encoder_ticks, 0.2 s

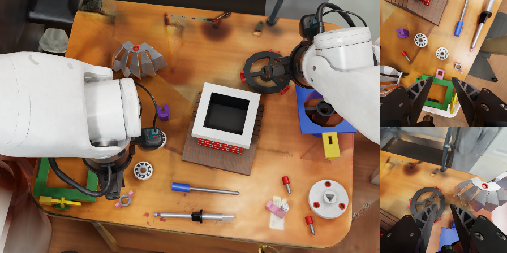R joints -36 -61 9 -54 86 30 -19, 577 -186 53, 50 9 -86, 16 -99 -1, 30. L joints -4 -70 55 -88 -72 38 -12, 383 147 72, 3 6 -100, -99 -13 -4, 42. Camera 95 19 924, 39 -1 -92, -2 -100 0
1634,1351,2149,1430,3026,2389,1829,30,2003,1255,2668,1042,1223,2483,1915,42

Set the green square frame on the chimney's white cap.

1634,1351,2149,1430,3026,2390,1829,31,2006,1237,2682,1057,1246,2473,1898,42
